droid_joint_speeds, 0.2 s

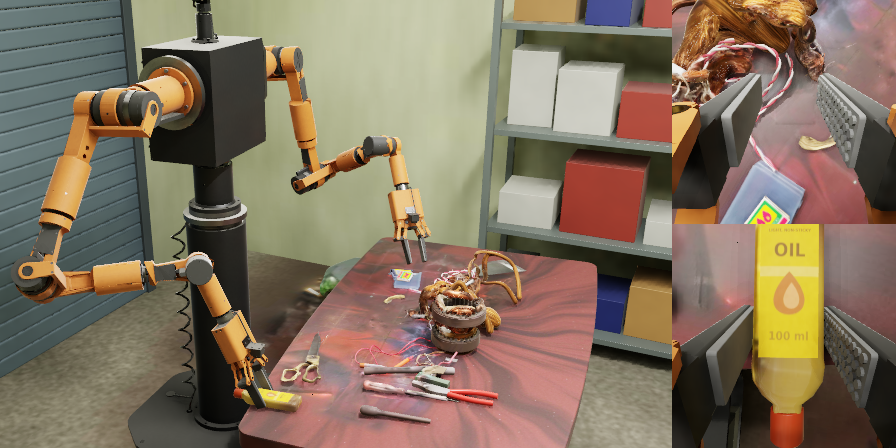R joints 94 -49 -116 -111 26 71 31, 303 -377 15, 42 2 -91, 5 -100 0, 43. L joints -95 -79 118 -117 -23 84 15, 485 227 129, 34 -43 -84, -78 -63 0, 37. Camera 938 -1681 939, -32 88 -34, 94 34 0

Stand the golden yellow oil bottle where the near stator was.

[0.00, 0.02, 0.03, -0.06, 0.04, 0.06, 0.00, 0.52, 0.00, 0.00, 0.00, 0.00, 0.00, 0.00, 0.00, 0.48]
